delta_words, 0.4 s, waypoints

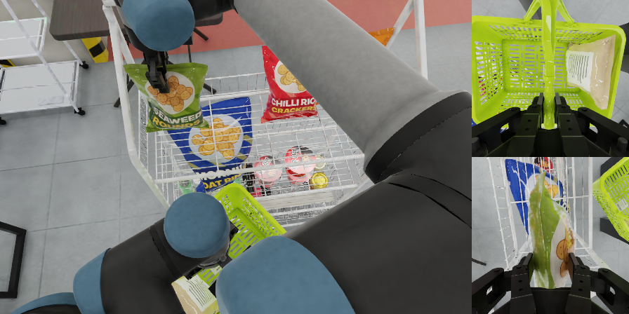R -151 512 426, 0 100 -1, 6 -1 -100, 42. L -45 646 81, 0 100 0, -71 0 -71, 11. Camera 1651, 0 91 42, 100 -1 0

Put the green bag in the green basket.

R right 15 up 67 near 15 tipaway 0 close 1 L right 0 tipaway 0 close 11
